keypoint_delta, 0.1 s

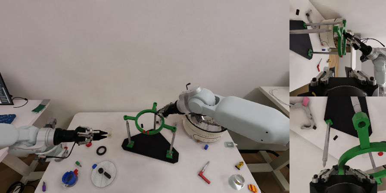R 60 560 519, -53 71 46, -66 0 -75, 13. L -184 522 353, 95 26 20, 25 -97 5, 26. Camera 833, -1 65 76, 100 1 0

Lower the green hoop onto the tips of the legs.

R501501500493503487511503507 L500500500501496500499505500
